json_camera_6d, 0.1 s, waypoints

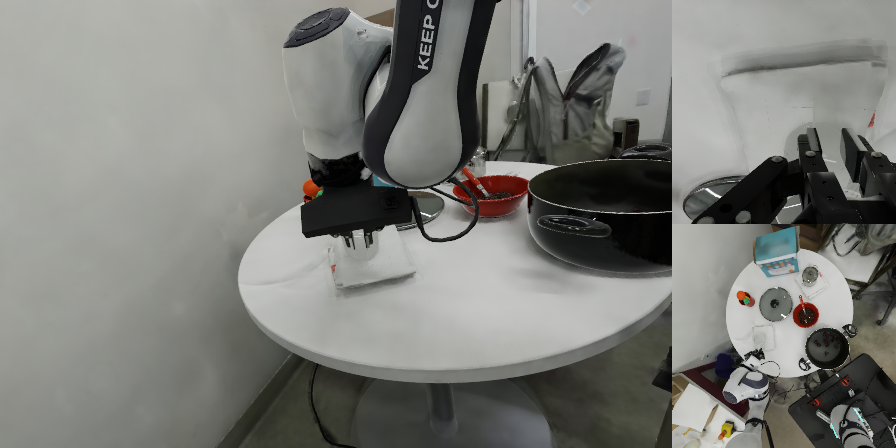R 41 29 564, 18 64 74, -98 15 11, 22. Camera 345, -22 -90 -39
{"arm": {"position": [0.041, 0.029, 0.564], "rotation": [0.035, 0.752, -0.658, -0.983, 0.146, 0.115], "gripper": 0.022}}

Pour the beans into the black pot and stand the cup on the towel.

{"arm": {"position": [0.039, 0.031, 0.565], "rotation": [0.054, 0.756, -0.653, -0.985, 0.147, 0.089], "gripper": 0.048}}
